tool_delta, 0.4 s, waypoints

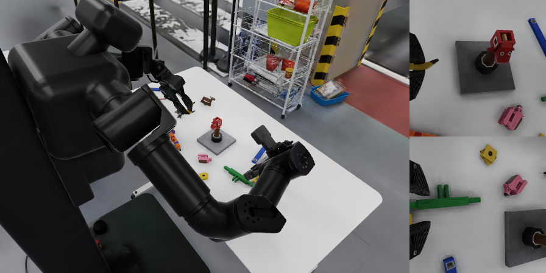R 179 860 716, -37 82 44, 73 -4 68, 34. L -60 803 1006, 49 87 -1, -68 38 -63, 7. Camera 924, 1 69 73, 100 -1 0

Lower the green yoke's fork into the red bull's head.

R477497486509491494500 L500500500500500500493
